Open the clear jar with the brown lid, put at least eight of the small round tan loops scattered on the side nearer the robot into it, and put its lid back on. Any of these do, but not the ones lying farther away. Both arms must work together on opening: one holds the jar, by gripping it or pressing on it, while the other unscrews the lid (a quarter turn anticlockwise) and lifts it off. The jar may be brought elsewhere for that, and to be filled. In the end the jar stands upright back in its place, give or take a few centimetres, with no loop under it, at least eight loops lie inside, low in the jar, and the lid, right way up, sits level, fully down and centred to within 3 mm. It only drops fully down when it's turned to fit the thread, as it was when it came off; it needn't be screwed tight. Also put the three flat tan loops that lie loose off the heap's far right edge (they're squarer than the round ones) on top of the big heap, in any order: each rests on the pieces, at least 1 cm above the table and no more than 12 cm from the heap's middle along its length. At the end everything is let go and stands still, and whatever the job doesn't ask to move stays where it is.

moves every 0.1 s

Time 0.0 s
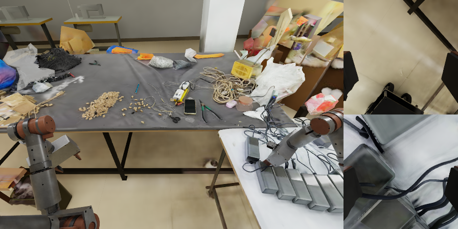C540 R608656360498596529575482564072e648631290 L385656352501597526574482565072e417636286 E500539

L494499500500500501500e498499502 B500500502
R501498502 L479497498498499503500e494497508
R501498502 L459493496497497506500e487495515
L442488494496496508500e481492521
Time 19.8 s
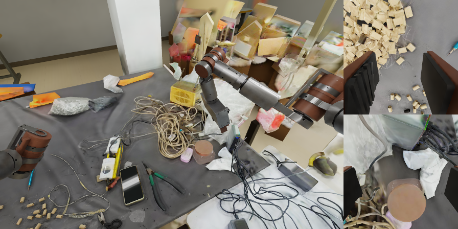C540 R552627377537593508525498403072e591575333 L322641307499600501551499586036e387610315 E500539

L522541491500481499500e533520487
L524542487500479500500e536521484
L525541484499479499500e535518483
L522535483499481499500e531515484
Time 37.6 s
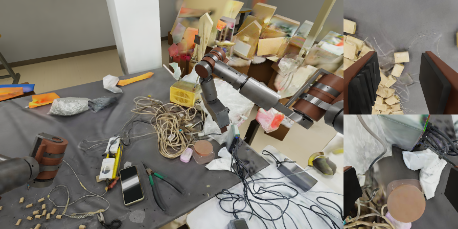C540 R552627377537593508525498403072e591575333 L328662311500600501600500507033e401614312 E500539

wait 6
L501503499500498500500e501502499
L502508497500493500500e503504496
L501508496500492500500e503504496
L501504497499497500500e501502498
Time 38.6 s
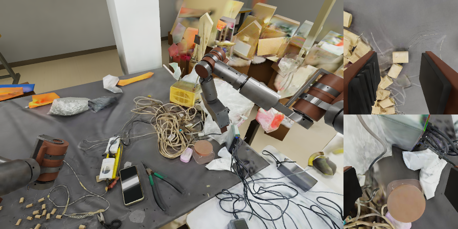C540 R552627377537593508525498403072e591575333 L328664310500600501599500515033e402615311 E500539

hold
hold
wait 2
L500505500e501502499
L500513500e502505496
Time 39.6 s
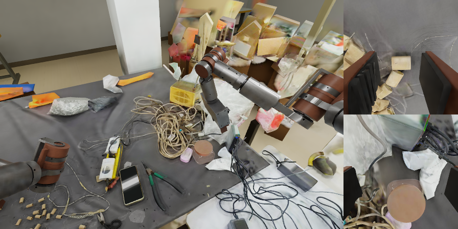C540 R552627377537593508525498403072e591575333 L328669310499600500599501515033e403617310 E500539

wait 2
L500501500
L501502500
L501502500
L501503500
L500503500
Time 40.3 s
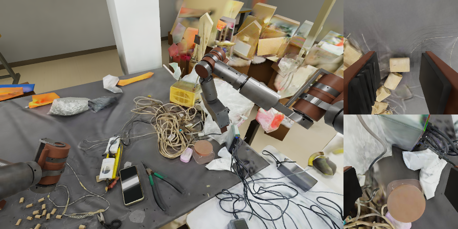C540 R552627377537593508525498403072e591575333 L328670310499600500599501515033e403617309 E500539

L500502500
L500502500
L500503500
L501503500
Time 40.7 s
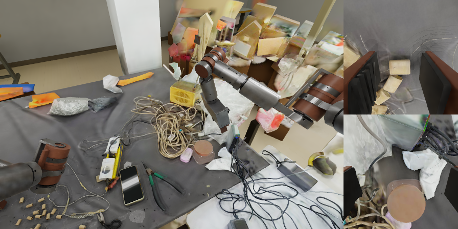C540 R552627377537593508525498403072e591575333 L328671310499600500599501515033e404618309 E500539

hold
L500502500
L500502500
L500502500
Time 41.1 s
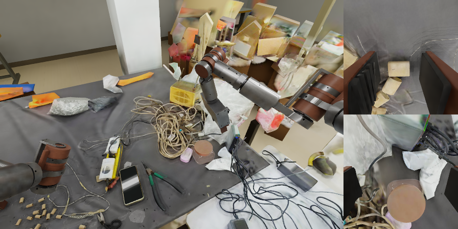C540 R552627377537593508525498403072e591575333 L329672310499600500599501515033e404618309 E500539

L500502500500500500495
L500501499500500500495
L500500500500500500493
L500500500500500500493
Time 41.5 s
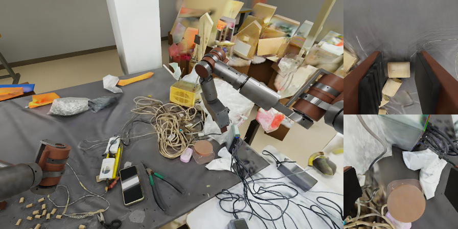C540 R552627377537593508525498403072e591575333 L329672310499600500599501515024e404618309 E500539

L500500500500500500493
L500500500500500500493
L500500500500500500493
L500500500500500500493
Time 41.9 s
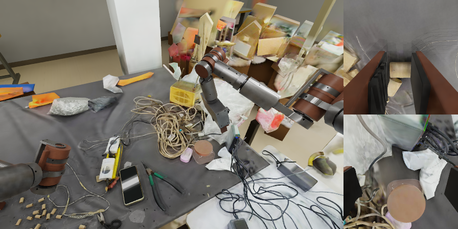C540 R552627377537593508525498403072e591575333 L329672310499600500599501515018e404618309 E500539

L500500500500500500495
L500500500500500500495
L500500500500500500507
hold
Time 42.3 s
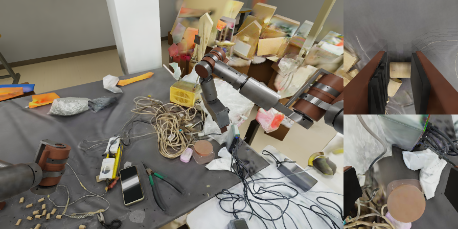C540 R552627377537593508525498403072e591575333 L329672310499600500599501515018e404618309 E500539

hold
hold
L500494500
L500488500
L499486500
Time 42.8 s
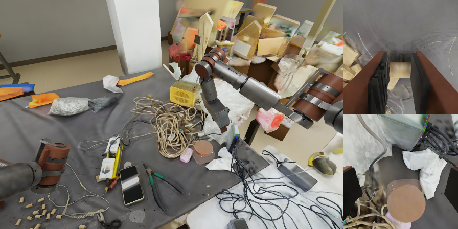C540 R552627377537593508525498403072e591575333 L329669310500600500599500515018e404617310 E500539

L499487500
L500487501
L500486501
L499487500
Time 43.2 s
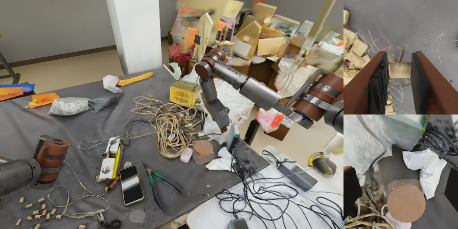C540 R552627377537593508525498403072e591575333 L329664310500600500599500515018e403615311 E500539

L499494500
hold
hold
hold
L498500498500501500500e497501500
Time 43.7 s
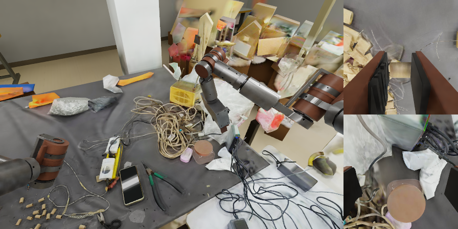C540 R552627377537593508525498403072e591575333 L329663310500600500599500515018e402615312 E500539

L493501490500505500500e491503499
L486501481500511499500e482506497
L481501475500514499500e475508495
L477500472500515500500e473509494
